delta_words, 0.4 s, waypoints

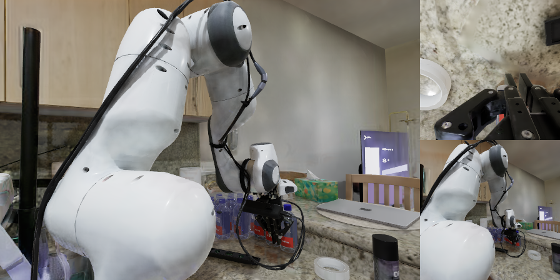R 223 329 759, 17 97 17, -74 1 67, 12. Camera 417, 0 -3 100, 100 3 0

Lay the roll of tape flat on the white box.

R right 114 near 34 tipnear 11 ccw 19 tipleft 8 open 30
